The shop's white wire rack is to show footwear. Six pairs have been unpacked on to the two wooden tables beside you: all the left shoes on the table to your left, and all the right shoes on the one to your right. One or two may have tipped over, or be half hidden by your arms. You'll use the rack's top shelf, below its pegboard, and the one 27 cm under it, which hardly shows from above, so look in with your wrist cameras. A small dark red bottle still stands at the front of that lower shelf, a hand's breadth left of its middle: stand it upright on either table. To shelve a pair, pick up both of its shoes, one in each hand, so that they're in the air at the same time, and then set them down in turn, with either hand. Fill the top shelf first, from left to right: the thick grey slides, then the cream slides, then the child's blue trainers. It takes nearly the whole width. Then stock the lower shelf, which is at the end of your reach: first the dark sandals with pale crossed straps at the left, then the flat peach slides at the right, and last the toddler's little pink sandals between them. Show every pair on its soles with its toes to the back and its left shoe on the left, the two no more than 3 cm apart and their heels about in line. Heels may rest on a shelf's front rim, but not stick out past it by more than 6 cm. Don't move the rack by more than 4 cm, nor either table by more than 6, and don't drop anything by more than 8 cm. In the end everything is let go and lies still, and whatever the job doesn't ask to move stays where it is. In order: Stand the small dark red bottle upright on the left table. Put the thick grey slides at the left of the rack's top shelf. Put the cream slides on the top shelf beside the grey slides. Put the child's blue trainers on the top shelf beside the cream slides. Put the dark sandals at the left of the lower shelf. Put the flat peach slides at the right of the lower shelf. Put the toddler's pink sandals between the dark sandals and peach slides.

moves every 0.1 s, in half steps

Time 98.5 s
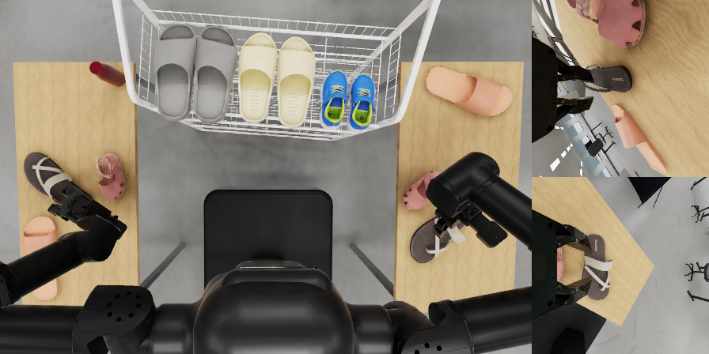C594 R635771193537582457424500435059e631657193 L343777215424564509454457422033e370662177

R520542471 L451534513
R518538472 L454536510
R517532474 L458534507
R515526482e495502513 L465526503
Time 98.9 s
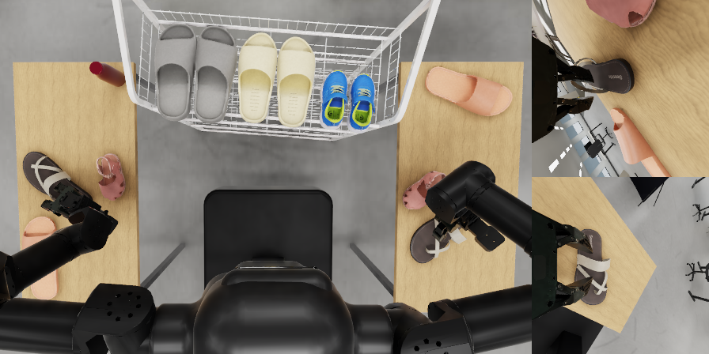C594 R638779188537582456424500435059e630659193 L332785217424564509454458422033e371666180

R512520483e495500515 L474520502
R511508493499500497460 L489512501500502500467
R506502496498500499460 L498506499500502500467
R502500501500500500460 L501502498500502500477
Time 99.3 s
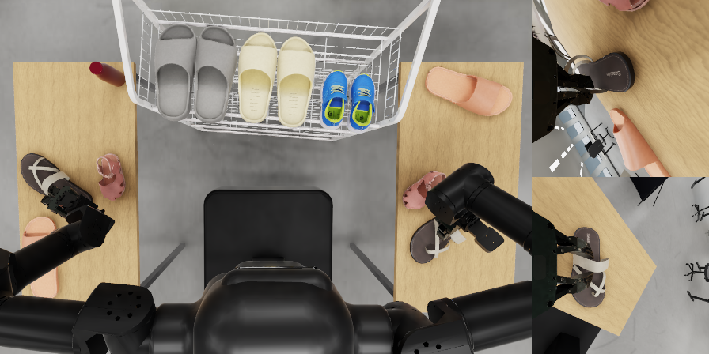C594 R640781187537582456424500435032e630659195 L330787217424564509454457422006e371667181

R499500497500502500467 L502502501500502500494
R499500497500502500469 L502502505503500499495
R501500498500500500469 L502502505
R501500498500500500470 L502500505
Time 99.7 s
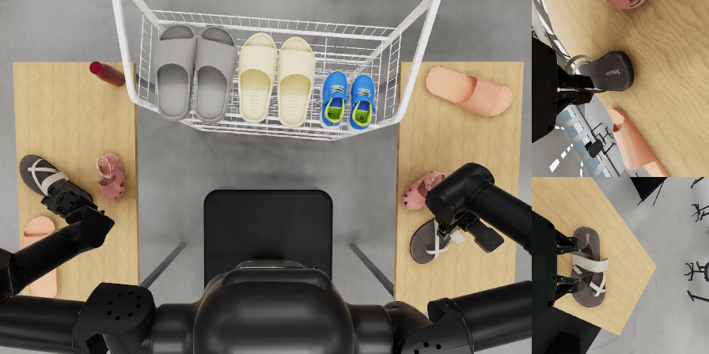C594 R640781187537582456424500435031e630659195 L330787217424564509454457422005e371667180

R501482498 L502484505
R501462498 L503470503
R499450502500500500471 L499456497
R498446506500500500476 L498452493
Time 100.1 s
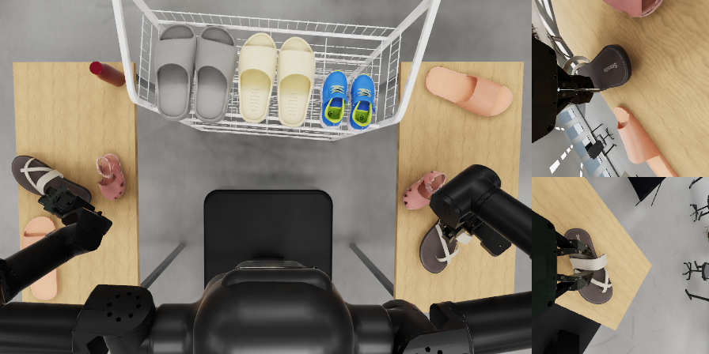C594 R640774186537581455423499436024e632657189 L330782218424564511453458422003e370663178

R497454508502500501476 L499450497
R498464506502498501476 L499452496
R497482503 L499472496
R497494503 L498490495
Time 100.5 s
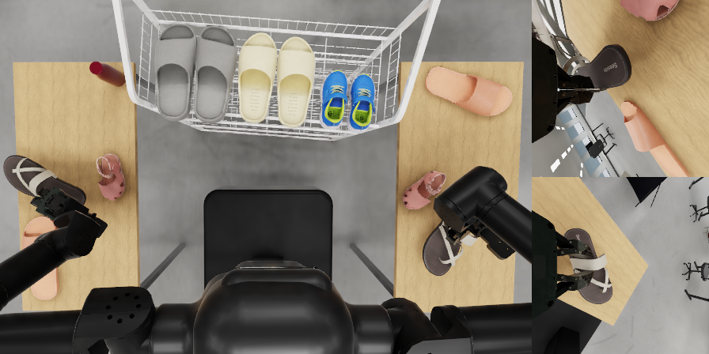C594 R639767186537581455424499435024e633656183 L330773218424564511454458422003e369656175

L499498496
L498498495
L496498494
L496498494
L496498494
L498498495
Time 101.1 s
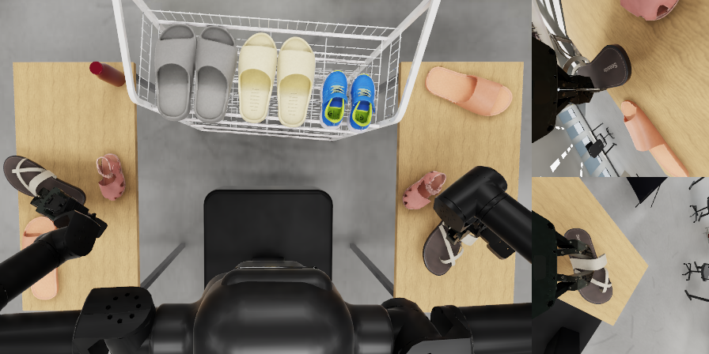C594 R640767187537581456424499435024e633655184 L330773218424564510454458422003e369657175

hold
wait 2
R478500497495504502490 L510500489502506513498
R453498495488506504490 L520500479508510526498
R446494492486508504490 L536506462511516525498
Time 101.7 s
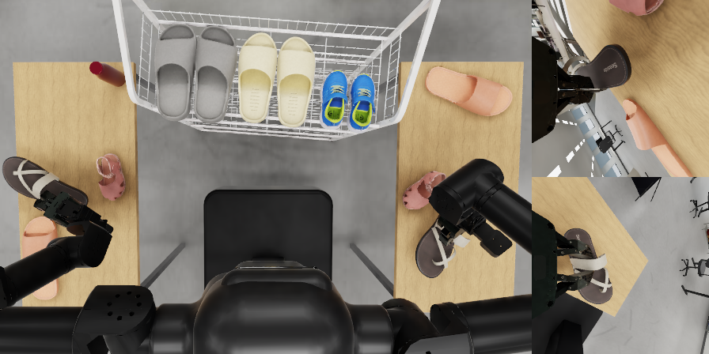C594 R632766185534580450422494438024e631655190 L333772215417554518455456422003e370662176

R444490483487510502490 L536498455513520524498
R445488477487514502490 L544498452516524516498
R446488477487514502490e483492549 L555498457517526506498
R445490475487516500490e482490547 L556500460513526498498
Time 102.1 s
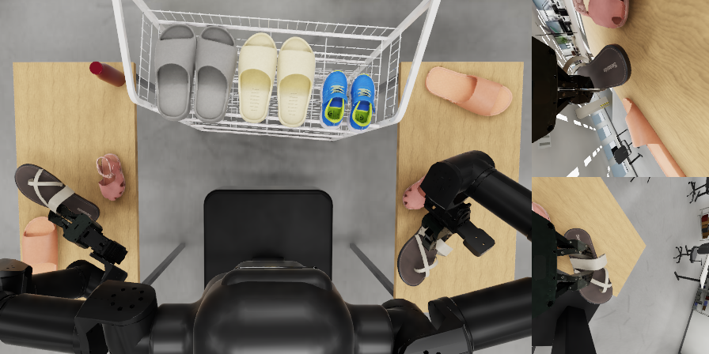C594 R621764181527576440417487446024e629655199 L342770208417542537447461425003e372671177

R447488476490516499490 L560504468511528493498
R445492477492520499490 L562506473508530490498
R442494478491520501490 L563506477504530489498
R442494484494520500490 L563504482501530490498
